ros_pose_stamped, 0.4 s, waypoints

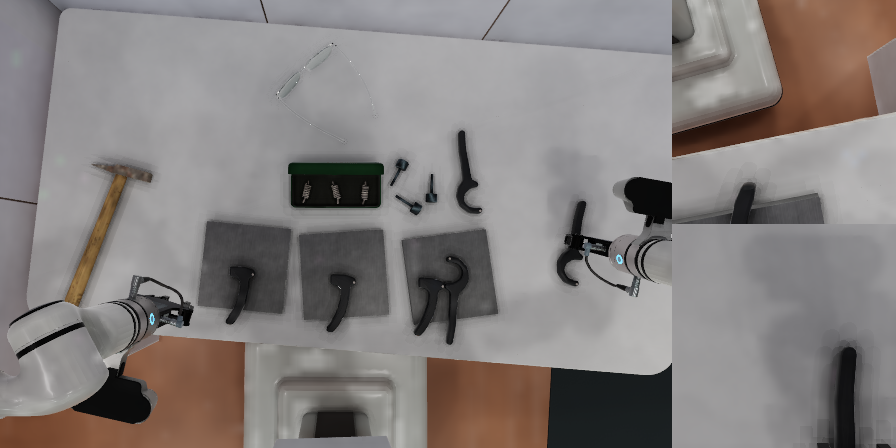R 316 -434 26, 14 -2 -99, -20 -98 0, 32. L 225 251 101, 1 0 -100, 28 96 0, 28. Camera 303 -5 868, 6 0 -100, -2 -100 0
right_pose: {position: {x: 0.3158, y: -0.4339, z: 0.0255}, orientation: {x: 0.992, y: -0.100, z: 0.071, w: 0.005}}
right_gripper: {position: 0.0320}
left_pose: {position: {x: 0.2252, y: 0.2510, z: 0.1015}, orientation: {x: 0.143, y: 0.990, z: 0.002, w: 0.005}}
left_gripper: {position: 0.0276}

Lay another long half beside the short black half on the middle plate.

right_pose: {position: {x: 0.3163, y: -0.4320, z: 0.0161}, orientation: {x: 0.993, y: -0.100, z: 0.070, w: 0.005}}
right_gripper: {position: 0.0000}
left_pose: {position: {x: 0.2250, y: 0.2512, z: 0.1016}, orientation: {x: 0.143, y: 0.990, z: 0.002, w: 0.005}}
left_gripper: {position: 0.0281}
